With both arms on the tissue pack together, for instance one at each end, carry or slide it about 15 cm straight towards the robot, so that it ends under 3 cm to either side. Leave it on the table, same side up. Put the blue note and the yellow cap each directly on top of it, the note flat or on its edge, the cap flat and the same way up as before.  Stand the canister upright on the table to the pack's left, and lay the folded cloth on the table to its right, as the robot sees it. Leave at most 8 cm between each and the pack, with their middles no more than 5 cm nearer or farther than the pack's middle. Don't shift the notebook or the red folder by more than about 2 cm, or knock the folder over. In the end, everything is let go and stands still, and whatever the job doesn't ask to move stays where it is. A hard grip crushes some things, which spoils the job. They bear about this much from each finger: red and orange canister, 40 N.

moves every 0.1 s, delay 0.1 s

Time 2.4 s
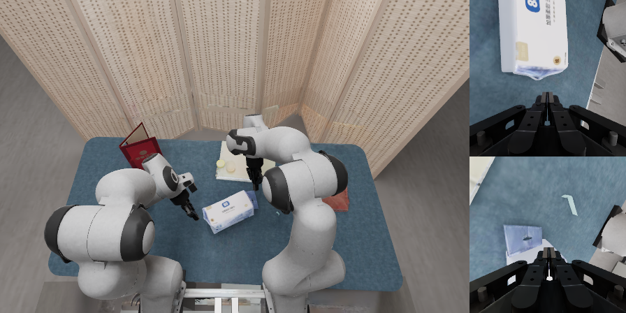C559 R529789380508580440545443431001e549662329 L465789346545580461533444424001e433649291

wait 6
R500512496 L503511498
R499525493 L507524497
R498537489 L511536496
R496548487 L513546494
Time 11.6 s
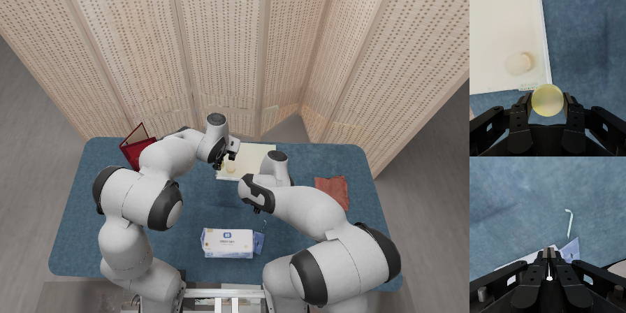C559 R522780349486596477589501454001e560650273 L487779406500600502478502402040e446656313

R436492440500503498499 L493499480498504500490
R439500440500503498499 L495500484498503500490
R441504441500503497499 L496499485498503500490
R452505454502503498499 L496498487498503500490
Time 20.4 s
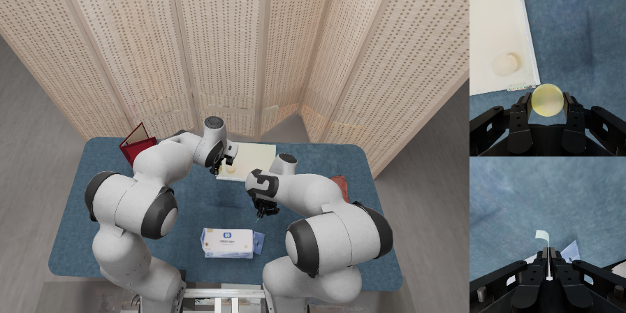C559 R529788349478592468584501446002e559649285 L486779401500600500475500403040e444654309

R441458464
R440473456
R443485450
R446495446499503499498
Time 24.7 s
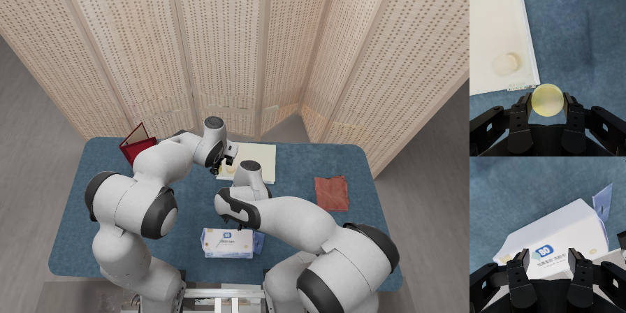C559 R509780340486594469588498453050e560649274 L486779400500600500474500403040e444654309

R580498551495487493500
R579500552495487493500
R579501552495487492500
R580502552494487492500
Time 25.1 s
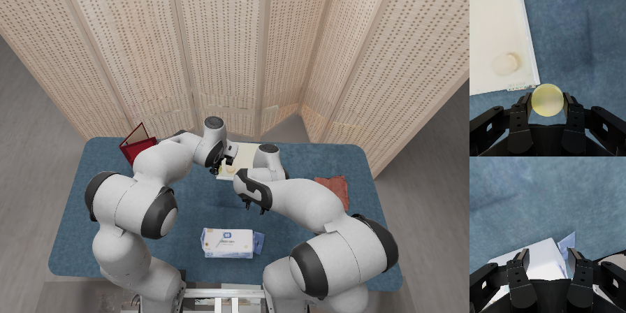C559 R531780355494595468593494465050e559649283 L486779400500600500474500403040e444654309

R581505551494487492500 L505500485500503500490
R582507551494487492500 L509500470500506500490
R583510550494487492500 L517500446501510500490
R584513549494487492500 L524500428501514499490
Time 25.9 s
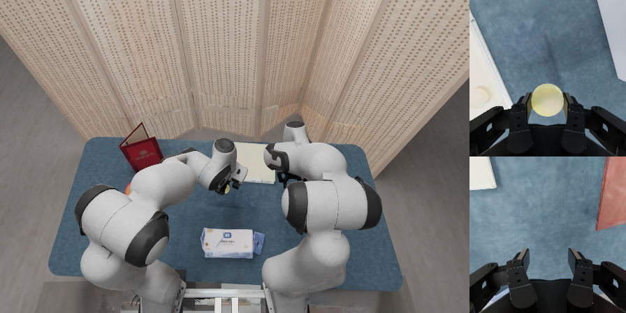C559 R575788384514593465598482490050e559654313 L496781371499600499456499410040e441650292

R586528547497487492500 L524497412501517498490
R585528547497488492500 L524497413500517498490
R574523540498490493500 L524498415500517498490
R564518534498492494500 L524498417500517498490
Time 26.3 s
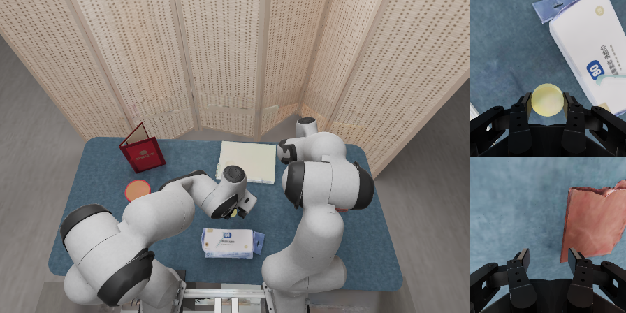C559 R597797396523591466597477502050e562661327 L504781344499600500442499418040e436649278

R544509523498494495500 L520498430500515498490
R529501514499497496500 L516498442500512498490
R518496508499498496500 L509498465500507499490
R514492504500499496500 L505499482500504499490
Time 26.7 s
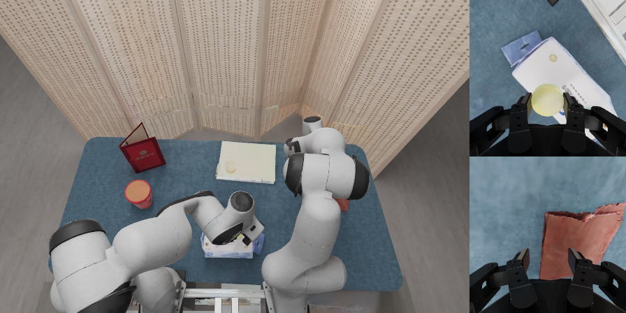C559 R604802401525591466597475507050e564666335 L510780325500600501431500427040e431650270

R513491502500499497500 L502500493
R513491501500500497500 L502500496
R511492500 L503501497
R509493499 L504501497
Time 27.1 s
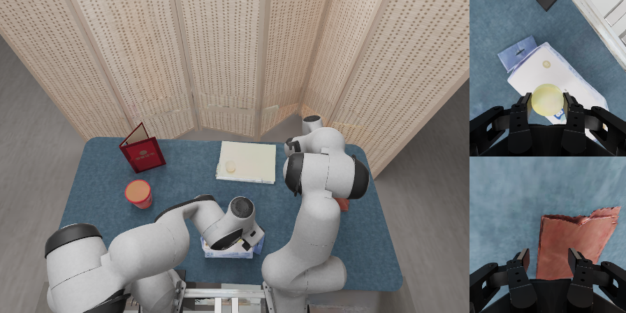C559 R607801402528590467596474508050e564667335 L510780324500600501431501428040e430650269

R505495497 L503501497
R502496497 L503500498
R499497497
R498497497
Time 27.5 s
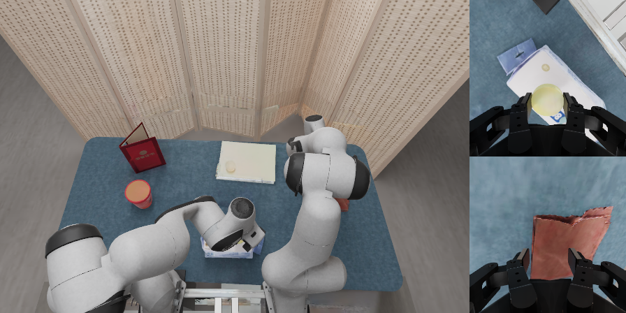C559 R608800402528590466596473508050e565666335 L510780323501600501431501428040e430650268

R498498498 L501500502
R498498499 L500500503
R497500499 L501500502
R497500499
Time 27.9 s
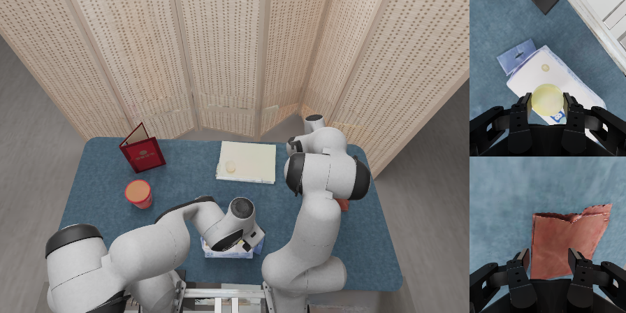C559 R608799402528590466596473507050e565666335 L510780324501600500430501428040e430650268

R498501499
R498501499
hold
hold
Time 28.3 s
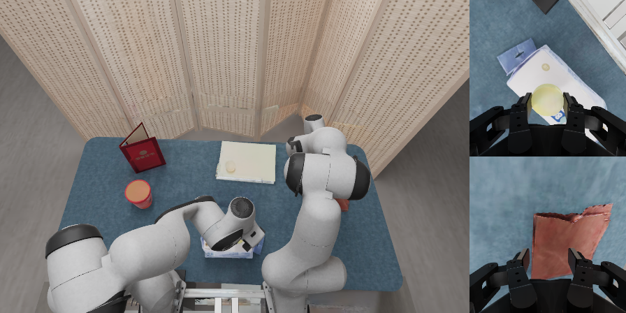C559 R608799402528590466596473507050e565666335 L510780324501600501430501428040e430650268

hold
hold
hold
hold
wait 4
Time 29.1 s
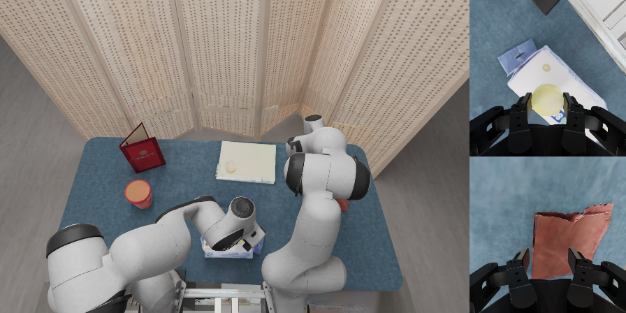C559 R608799401528590466596473507050e565666335 L510780324501600500430501428040e430650269

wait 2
R502514501 L499509500
R503528502 L499519500
R504535503 L499524500
R505539505 L498527500
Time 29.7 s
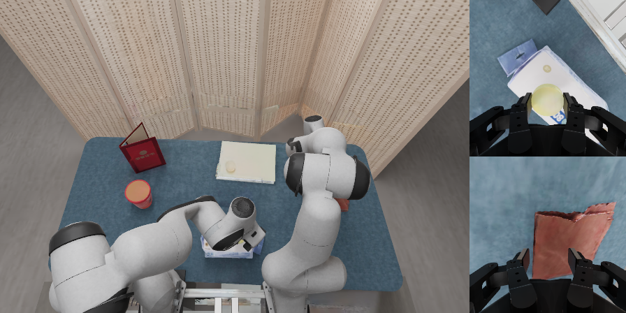C559 R608802401528590465596473507050e565667336 L511783324501600500430501428040e433650271

R505537506 L497526499
R506533507 L497523500
R506524508 L496516500
R506516509 L496510500
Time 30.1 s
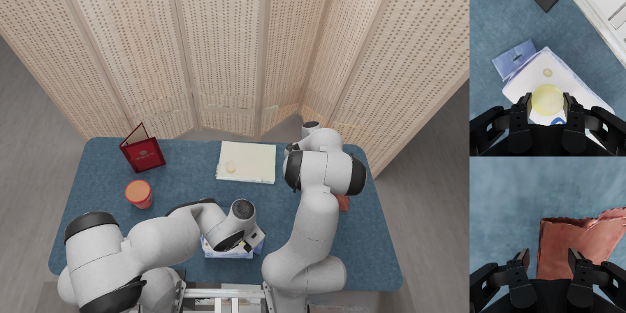C559 R607810399528589465596473507050e565670340 L511789323501600498430499428040e437649275

R506510510 L496505501502500500520
R506507511 L496502501502500500520
R506507511502500500460 L496501501502500500520
R505507509501500500460 L496501501502500500513
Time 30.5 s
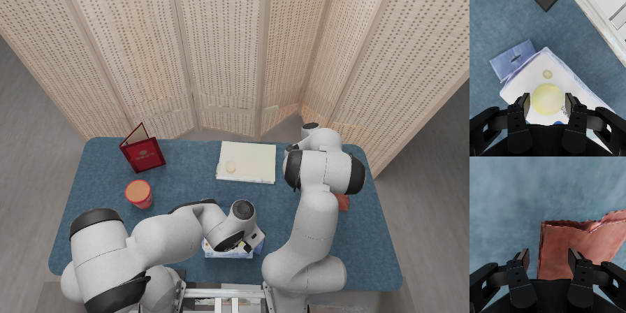C559 R608811400528590466596473507047e565672341 L511790323501600498431499428055e438649277

R503507506501500500460 L494484502502500500505
R501505503500500500463 L493468503501501501500
R500502501500500500472 L474464519493511502526
R499500500500500500482 L454465534484522503525
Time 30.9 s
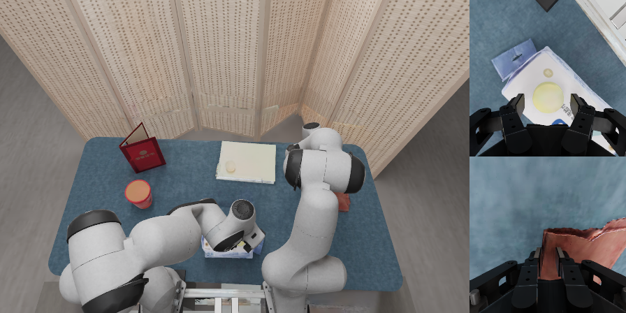C559 R609813402528590466596473507010e566673342 L510787324500600498429498429063e436649276

R499500498499500500490 L438477550476530502522
R499500498499500500491 L430490558471534502513
R499500498499500500491 L429501559469537503505
R499500498 L432509557467539504500
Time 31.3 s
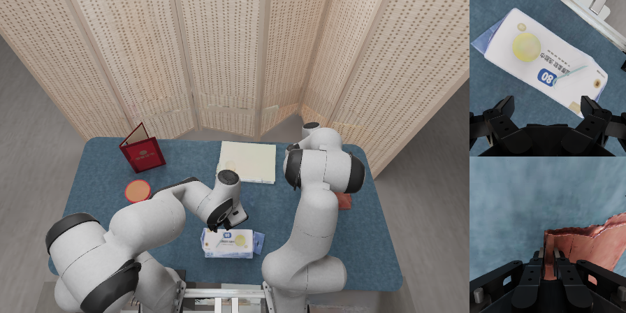C559 R609813402528590466596473507009e566673342 L489781340494597478412484456085e434649281

R496493498 L435515556466539505500
R493485498 L437519555465539505500
R490479498 L435523555465539505500
R488472498 L433525554465539505500
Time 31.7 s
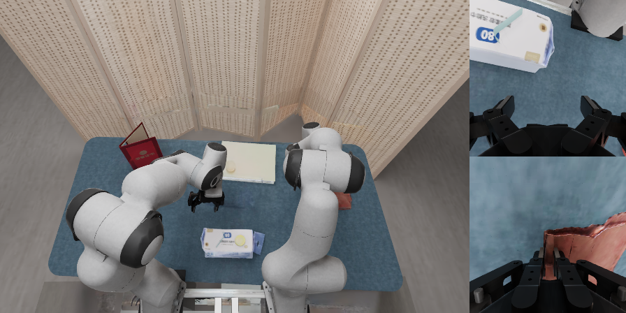C559 R608812403528590466596473507009e566673342 L468786355477587456404473498085e442652301

R490474498 L431527552465539505500
R493477497 L429528551465539505500
R496483496 L427529549465538505500
R497487494 L426529547465537506500
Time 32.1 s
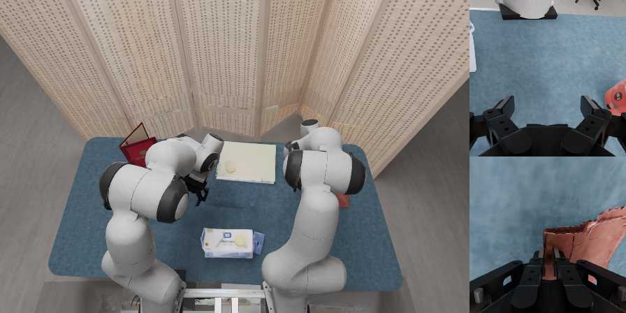C559 R607808404528590467596473508009e565671340 L446795368453570446413476544085e450663323

R497489494 L425529546466536506500
R497490494 L425528546466535506500
R497490495 L437522540471530506500
R497492496 L447516535476524505500
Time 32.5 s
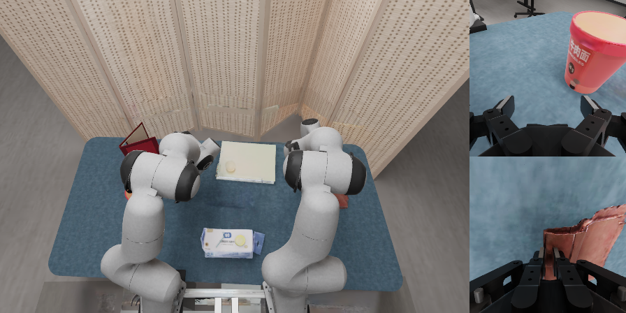C559 R606807403528590466596473507009e565670339 L423806379431552450437491577085e453676339

R498495496 L468504525484515505500e499526522
R499498496 L484495519490508504500e497514512
R500501497 L494488514495503503500
R501502498 L499485511497501502500
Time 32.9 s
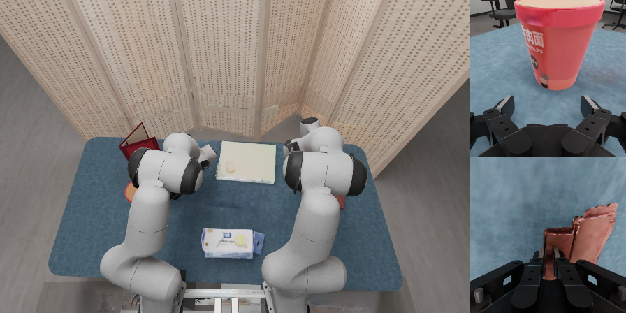C559 R606805402528590465596473507009e565669338 L415811383424545453448500585085e453683346

R502502500 L499484509497501503500
R501502502 L499484507497500503500
R501501503 L499487506498500502500
R500501503 L499492504
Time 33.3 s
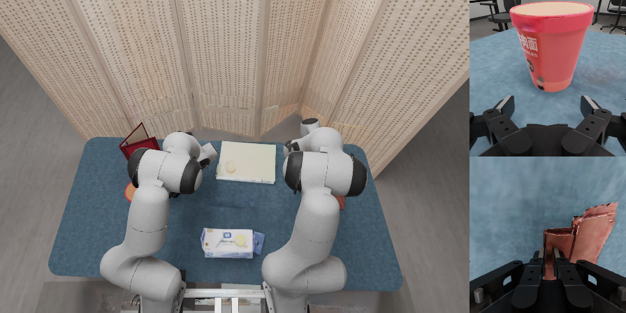C559 R606805401528589465596473507009e564669338 L415808385423543453448500586085e453683346

R500501503 L499496501
R500501503 L499498499
R501501503 L499500498
R501501503 L499500498
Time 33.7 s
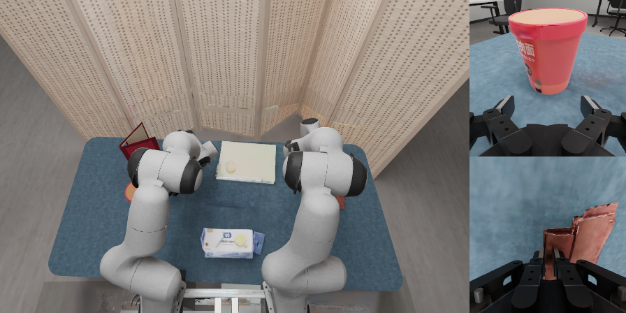C559 R606805401528589465596473507009e564669338 L415807385423542453448501585085e453683346

R501501503
R501501503
R500501502
R500501502
R500501502
R500501501
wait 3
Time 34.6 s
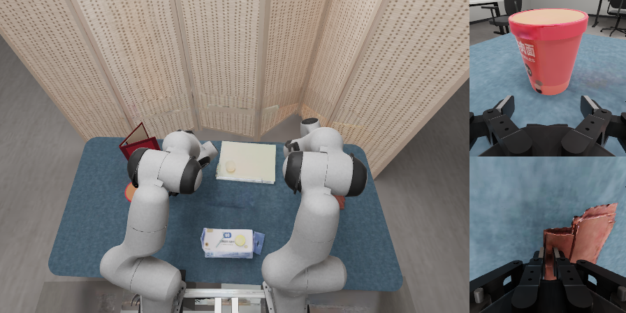C559 R606805402528590466596472507009e564669338 L415807385423542452448501585085e453683346

hold
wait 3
R491501491 L489507495
R483501481 L478514490
R469500466 L469518485
